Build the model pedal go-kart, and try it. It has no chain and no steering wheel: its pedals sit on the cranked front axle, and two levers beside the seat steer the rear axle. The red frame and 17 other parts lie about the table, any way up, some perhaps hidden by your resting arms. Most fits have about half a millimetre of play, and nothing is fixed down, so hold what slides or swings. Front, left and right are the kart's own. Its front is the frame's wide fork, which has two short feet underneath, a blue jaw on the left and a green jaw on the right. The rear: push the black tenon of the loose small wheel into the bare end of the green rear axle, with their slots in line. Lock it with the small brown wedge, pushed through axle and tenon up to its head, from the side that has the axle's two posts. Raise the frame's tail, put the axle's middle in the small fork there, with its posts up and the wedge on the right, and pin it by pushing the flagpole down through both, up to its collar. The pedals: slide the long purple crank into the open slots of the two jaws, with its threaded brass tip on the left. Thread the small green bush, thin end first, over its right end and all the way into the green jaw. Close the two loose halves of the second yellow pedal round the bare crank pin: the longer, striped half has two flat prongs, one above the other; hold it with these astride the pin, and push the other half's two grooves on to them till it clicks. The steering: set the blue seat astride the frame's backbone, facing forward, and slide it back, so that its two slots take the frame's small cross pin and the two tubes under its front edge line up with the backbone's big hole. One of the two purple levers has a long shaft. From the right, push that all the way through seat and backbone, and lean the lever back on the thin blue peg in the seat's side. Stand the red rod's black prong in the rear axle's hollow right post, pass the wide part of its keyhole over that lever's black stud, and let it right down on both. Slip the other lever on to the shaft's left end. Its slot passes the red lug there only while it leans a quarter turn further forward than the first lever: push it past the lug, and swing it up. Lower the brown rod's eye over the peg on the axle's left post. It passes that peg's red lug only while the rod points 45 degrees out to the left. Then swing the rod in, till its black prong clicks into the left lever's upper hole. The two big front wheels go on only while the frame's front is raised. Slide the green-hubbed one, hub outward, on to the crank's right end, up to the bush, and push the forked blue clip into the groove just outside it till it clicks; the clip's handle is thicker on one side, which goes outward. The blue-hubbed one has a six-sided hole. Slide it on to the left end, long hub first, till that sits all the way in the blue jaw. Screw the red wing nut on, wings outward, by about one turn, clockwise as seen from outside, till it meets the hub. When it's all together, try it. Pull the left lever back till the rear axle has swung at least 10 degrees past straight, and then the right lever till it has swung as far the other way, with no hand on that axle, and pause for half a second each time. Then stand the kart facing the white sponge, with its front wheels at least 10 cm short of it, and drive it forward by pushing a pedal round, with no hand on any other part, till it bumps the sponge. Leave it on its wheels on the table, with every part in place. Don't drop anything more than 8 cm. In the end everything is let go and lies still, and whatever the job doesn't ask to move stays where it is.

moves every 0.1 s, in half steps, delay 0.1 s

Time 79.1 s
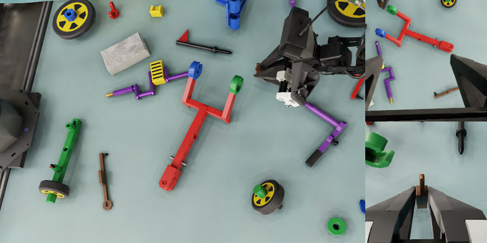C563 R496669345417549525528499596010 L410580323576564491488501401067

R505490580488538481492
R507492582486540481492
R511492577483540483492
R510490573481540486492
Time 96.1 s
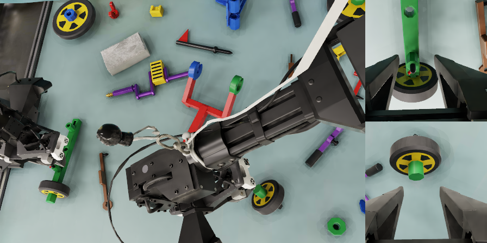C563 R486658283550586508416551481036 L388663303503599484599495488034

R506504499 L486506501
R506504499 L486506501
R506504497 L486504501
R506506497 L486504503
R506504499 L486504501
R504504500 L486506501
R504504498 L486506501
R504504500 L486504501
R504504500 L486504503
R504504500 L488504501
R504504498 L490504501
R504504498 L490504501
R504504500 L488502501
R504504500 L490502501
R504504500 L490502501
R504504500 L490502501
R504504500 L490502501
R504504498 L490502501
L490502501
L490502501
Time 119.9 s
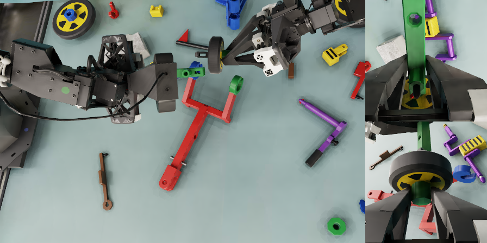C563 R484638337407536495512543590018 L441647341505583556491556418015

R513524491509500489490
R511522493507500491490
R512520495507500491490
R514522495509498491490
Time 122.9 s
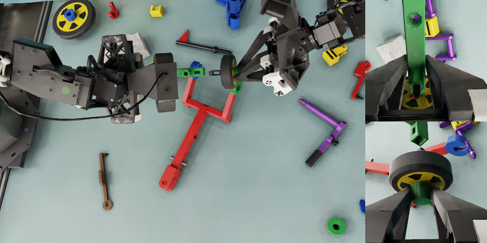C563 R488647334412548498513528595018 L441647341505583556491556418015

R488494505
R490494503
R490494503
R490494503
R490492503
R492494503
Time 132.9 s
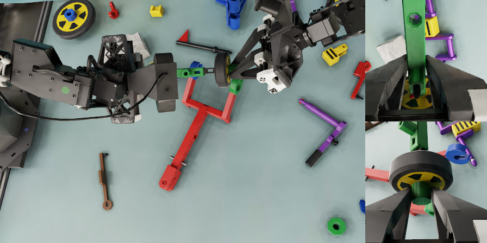C563 R485646335412547497512529595018 L441647341505583556491556418015

R488500497
R486500497
R484500497
R484500499
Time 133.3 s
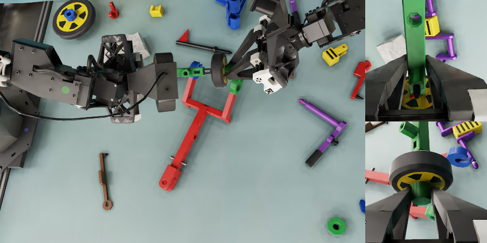C563 R484646335412547497512529595018 L441647341505583556491556418015

R482500500
R482500500
R484500499
R484500497
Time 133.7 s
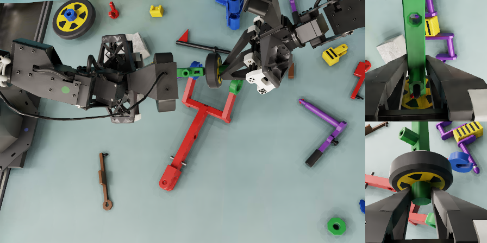C563 R481646335412547497512529595018 L441647341505583556491556418015

R488498497
R490498497
R492498495
R492496495
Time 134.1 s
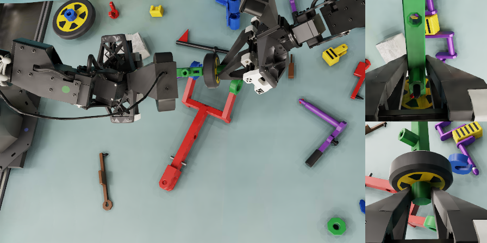C563 R480647335412547497512529595018 L440648341504583556491556417015

R494496495
R494496495
R494496495
R494496495
R494496495
R492494495
R494496495
R494496495
R494496495
R494496495
R494496497
R496498496
R497498494
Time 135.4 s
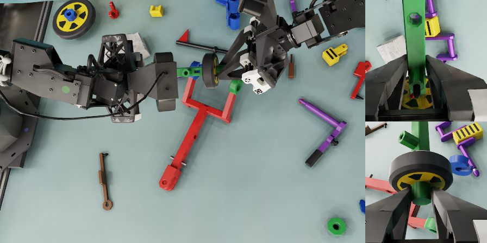C563 R480647335412547497512529595018 L441647341505583556491556418015

R496498496
R496498496
R496498496
R497498494
R497498494
R497498494
R498498496
R498498496
R498498496
R498498496500498502522
R498498496500498502522
R504498498500500500516
R514500501
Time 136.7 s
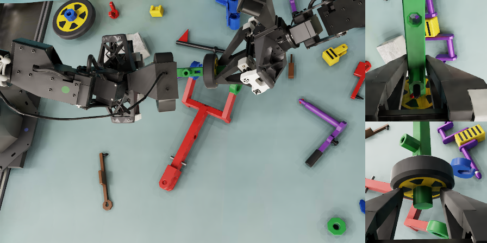C563 R479646335411546497512529595037 L441647341505583556491556418015

R518496502 L498502504
R522494504 L498502504
R529496506 L498502502
R533498505
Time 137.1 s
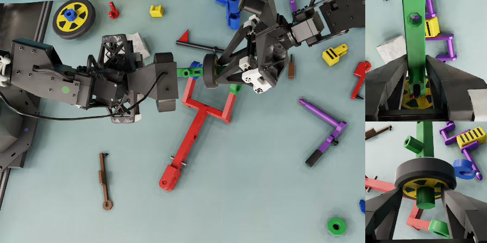C563 R480644335411546496510529595038 L441647341505583556491556418015

R532498503 L498500502
R526502504 L498502504
R524504502 L498500502
R526502500 L498502502
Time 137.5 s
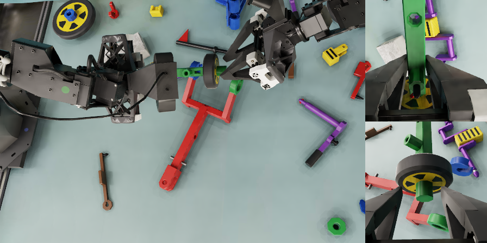C563 R483643335411546496510528595038 L441647341505583556491556418015

R528502502
R528502504
R522504504 L496502502
R518508502
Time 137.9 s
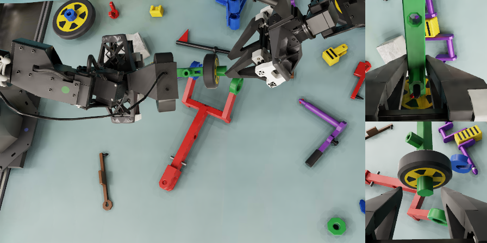C563 R485641335411546496510528595038 L441647341505583556491556418015

R516510501 L496502502
R514510501 L496502502
R514510501 L496502502
R512510503
R512510503
R512510503
R512510503
R512510503
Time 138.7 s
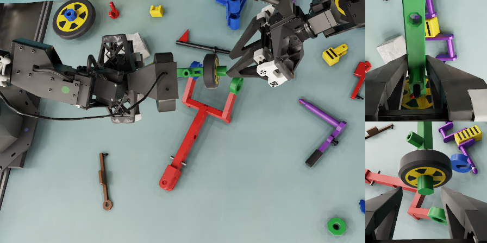C563 R486641335411546496510528595038 L441647341505583556491556418015

R510508501
R506506499
R506504499
R506504501
R504504502
R504504500
R504502502
R504504500
R504504500
R504504500
R504504500
R512496501
R520486502
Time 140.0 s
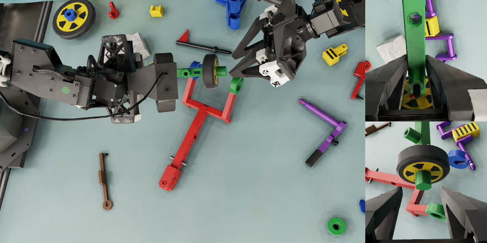C563 R487642335412546496511529595038 L441647341505583556491556418015

R525490486502490498500
R523496466505478494500
R517508446507468487500
R512516435509462483500
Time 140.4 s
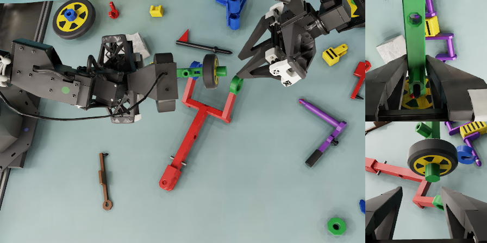C563 R491640332413548491505527596038 L441647341505583556491556418015

R508520431510456481500
R506518431512454481500
R507518439514456481495
R511522443514458481495
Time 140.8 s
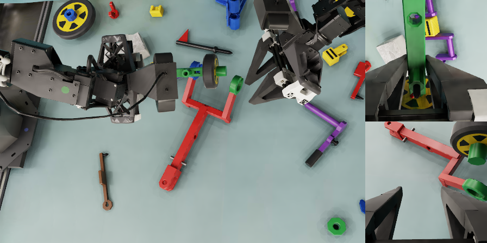C563 R493644320424559474485523596037 L441647341505583556491556418015

R514522449514458481495
R518524454514458481500
R521524460516460479500
R523526464518460478500
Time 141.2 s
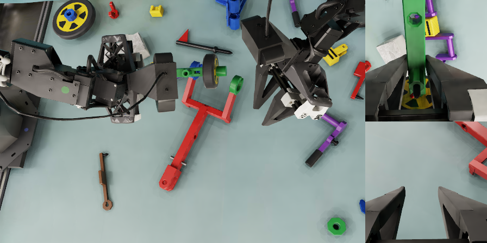C563 R497648311440571462464519591032 L441647341505583556491556418015

R525524470520462478500
R526524476522462478500
R527526484522464478500
R529526489524464478500
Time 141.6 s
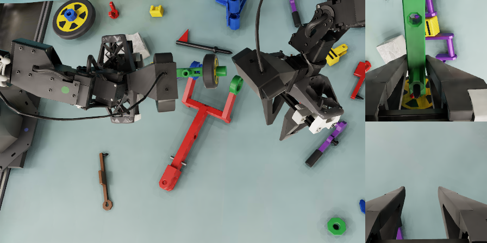C563 R503653306460582460447515583032 L441647341505583556491556418015

R530526497524466478500
R528524502526468478500
R527524508528468478500
R527524512528468478500
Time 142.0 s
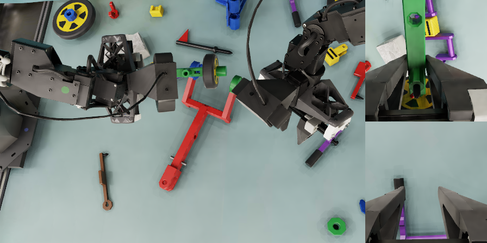C563 R509658305480592466434513574032 L441647341505583556491556418015

R524522518530470477500
R522520522530472479500
R518518527533472481500
R517518531534470481500
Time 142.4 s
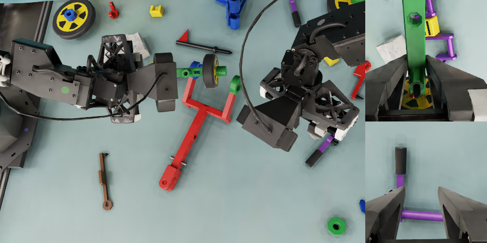C563 R515662308499598482424511564032 L441647341505583556491556418015

R513516533534472481500
R509512535534472481500
R507510538537472483500
R503510540537472483500
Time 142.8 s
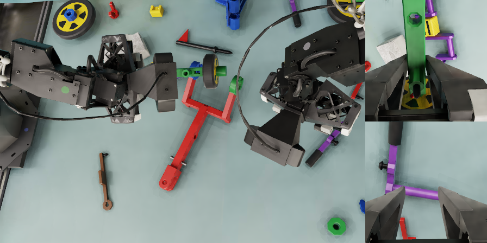C563 R519665314513599503417509554032 L441647341505583556491556418015

R499508540537474485500
R496506543537474485500
R489504541537472487500
R485502539537470489500
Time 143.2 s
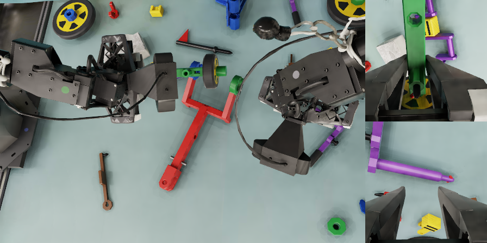C563 R520666322521594527411508544032 L441647341505583556491556418015

R477496538540470493500
R473494536540470495500
R467492533538468495500
R462492527536468497500
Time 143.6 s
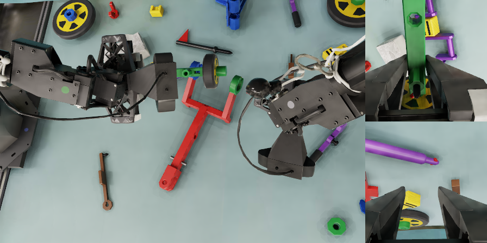C563 R518666328520584551405504532032 L441647341505583556491556418015

R471494517522478498500
R473498514518482500500
R473500516516484501500
R475502514514484501500
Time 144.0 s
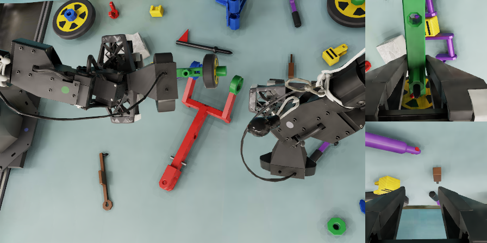C563 R514665333514574565402501520032 L441647341505583556491556418015

R483504512508488501500
R491508509504492500500
R495512508502494500500
R499514512
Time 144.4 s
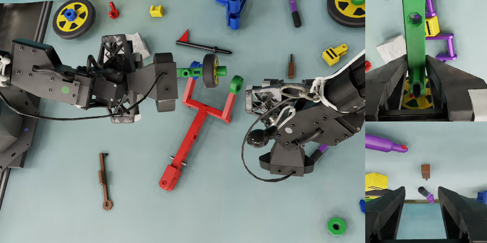C563 R512666334511572568401500516032 L441647341505583556491556418015

R501514514
R505510512
R507508507
R504504504
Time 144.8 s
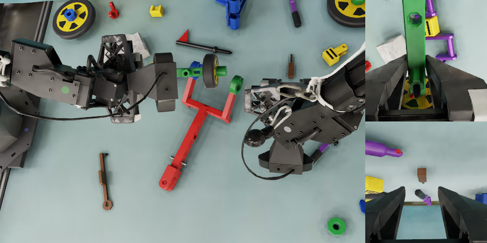C563 R511668335510572568401499515032 L441647341505583556491556418015

R504504504
R504504504
R504504504
R504504504
R504504504
R504504504
R504504504
R504502504
R504502504
R504502504
R505510512
R508518519504500498500
R508514517
R506514518
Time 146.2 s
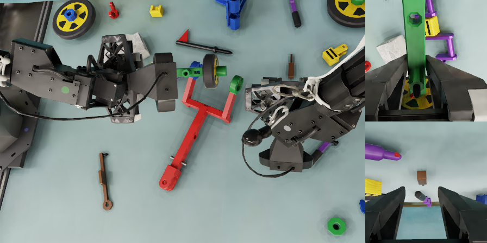C563 R512669337510571569401499516032 L441647341505583556491556418015

R503514516
R506514518
R507510513
R505510512
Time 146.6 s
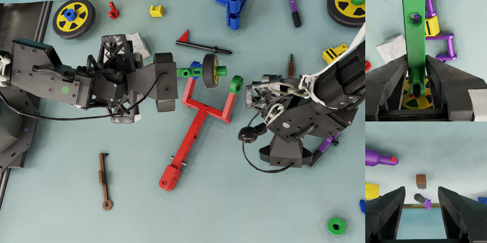C563 R512671340511571570401499516032 L441647341505583556491556418015

R505510510
R505512512
R507512511
R507508507
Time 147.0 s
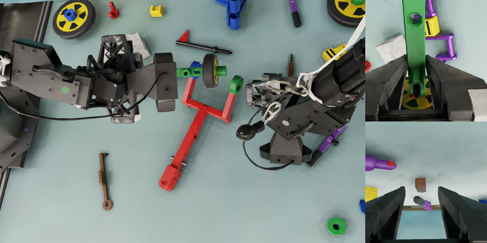C563 R512673341510571570401499516032 L441647341505583556491556418015

R504504506
R504502502
R504502502
R504502502
R504502502
R504502502
R504502502
R504502502
hold
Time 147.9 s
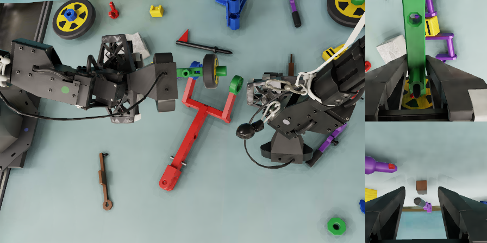C563 R512673342511571570401500515032 L441647341505583556491556418015

hold
R500504504
R501506506
R503508508
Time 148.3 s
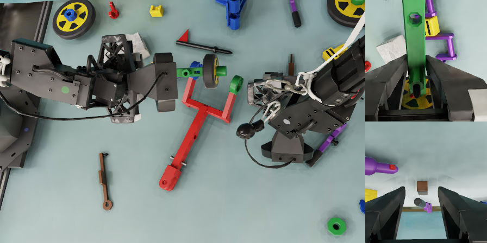C563 R513674342511571570401500515032 L441647341505583556491556418015

R503508508
R503508508
R503506506
R503506506
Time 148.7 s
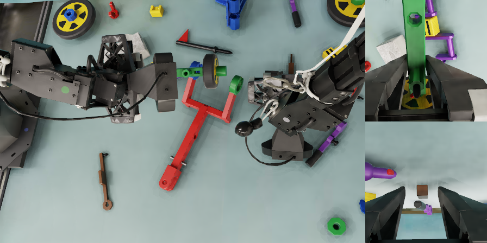C563 R513675344511571570401500515032 L441647341505583556491556418015

R501506506
R500504504
hold
hold
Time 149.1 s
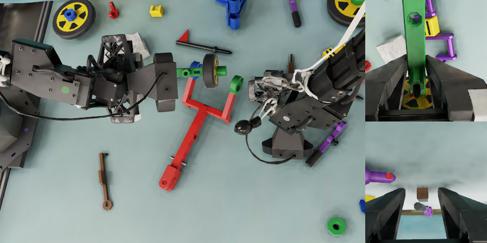C563 R513676345511571570401500515032 L441647341505583556491556418015

hold
R500500500502500500468
R500500500502500500468
R500500500500500500483
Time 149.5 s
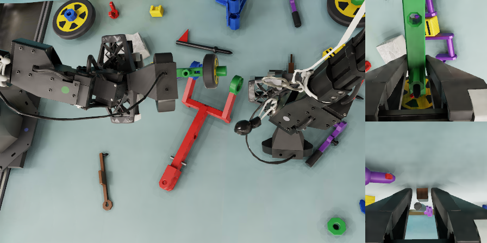C563 R513676345511571570401500516014 L441647341505583556491556418015

R500500500500500500491
R500500500500500500491
R500500498500498500491
hold
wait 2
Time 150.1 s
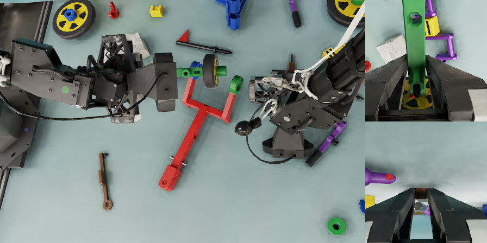C563 R513676345511570570401500515010 L441647341505583556491556418015

hold
R500488500
R500476502
R485460491499502510491
R474448482498504518491
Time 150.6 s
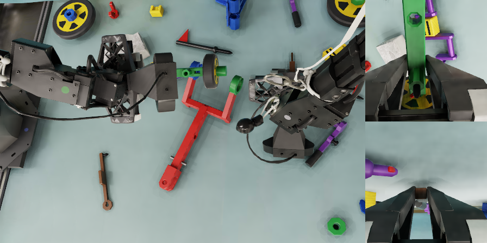C563 R513674345511571570401499516010 L441647341505583556491556418015

R457448466493504531491
R438452451491504541491
R447466462493502531491
R444468459491500533491
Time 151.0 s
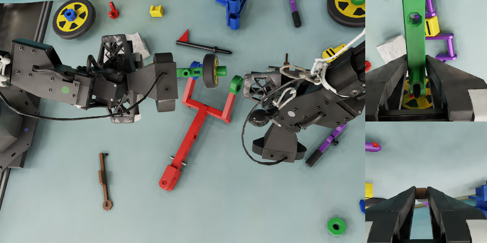C563 R509667340502574567403485520010 L441647341505583556491556418015

R438464453487504539491
R448468460491502531491
R448466456489502531491
R443460449485504537491
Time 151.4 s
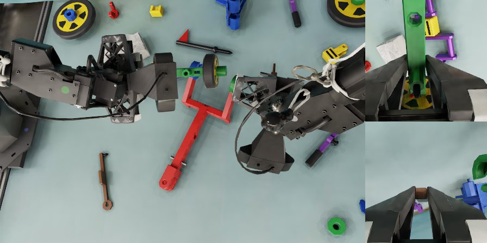C563 R502663334491577563407470524010 L441647341505583556491556418015

R448464456489502531491
R450460450487500531491
R445456445483502536491
R452460452485500531491
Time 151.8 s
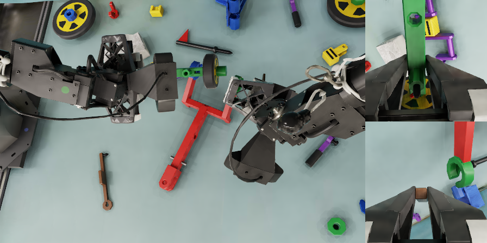C563 R497659327480579558414457529010 L441647341505583556491556418015

R451454448483502534491
R449448440477504538491
R442436431474506542491
R444432429472506543491
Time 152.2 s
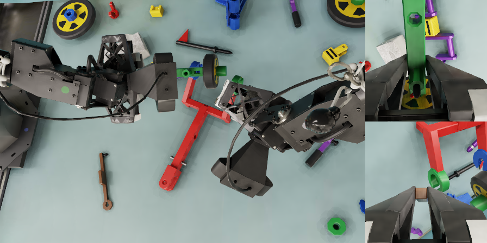C563 R491653318467580550424446537010 L441647341505583556491556418015

R446430434472508543491
R448428436470510543491
R451426444469514541491
R452426450469514539491
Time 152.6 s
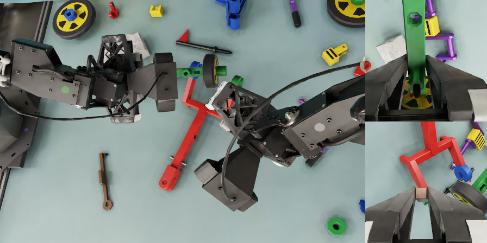C563 R484644309453579540441438552010 L441647341505583556491556418015

R453428464471518537491
R454432476471522535491
R454438498475528532491
R453444518478532530491
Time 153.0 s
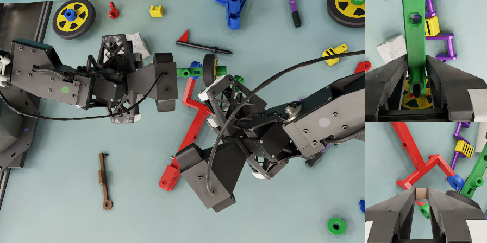C563 R479636304444575535460439569010 L441647341505583556491556418015

R456454544484536525491
R457464564486540521491
R462472570490540519491
R465474565491536517491
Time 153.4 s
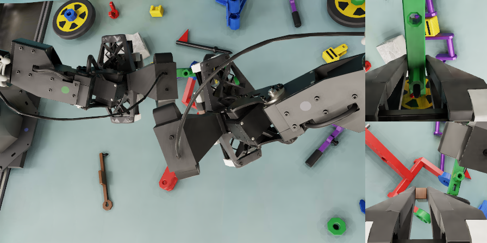C563 R474631312444572540485443581010 L441647341505583556491556418015

R472478545495526512491
R475480536495520512491
R477484532497516512491
R479484532497514512491
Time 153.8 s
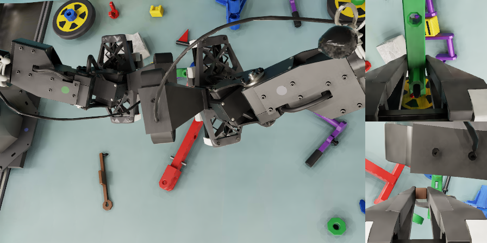C563 R472631321448571547501446584010 L441647341505583556491556418015

R478486528497510510491
R479484516497506510491
R481486510499504508492
R485492509501502506491
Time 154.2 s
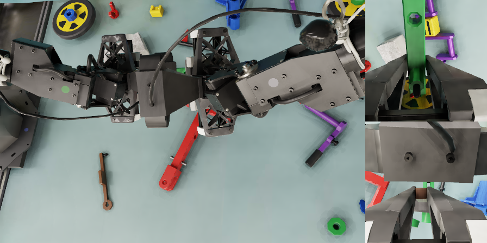C563 R471631325449571549507447584010 L441647341505583556491556418015

R487494513501502506491
R487496515499502506492 L500502496
R489500515
R493500511
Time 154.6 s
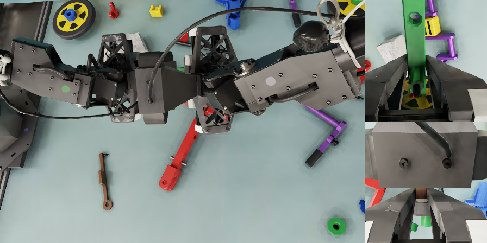C563 R470632326448570549508447584010 L441647341505583556491556418015

R495498506
R494494504
R494494503
R494496503
R494496503
R492494503
R494494503
R494494503
R494494503
R492494503
R494494503
R494494503
R494494503
R494494503
R496496502
R496496502
